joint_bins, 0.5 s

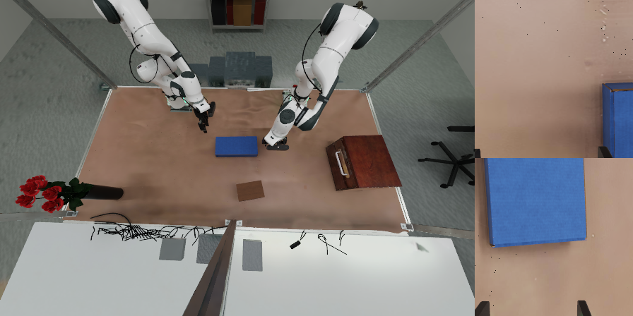R joints 31 -12 13 -153 -22 159 -25, 363 -202 205, 35 10 -93, 94 -4 35, 71. L joints 4 11 -34 -125 8 130 -35, 471 254 181, -1 2 -100, -1 -100 -2, 88. Camera 854 35 1063, -31 -2 -95, -2 100 -1

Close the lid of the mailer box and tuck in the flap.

128 128 128 128 128 128 128 201 127 128 129 128 128 128 128 255
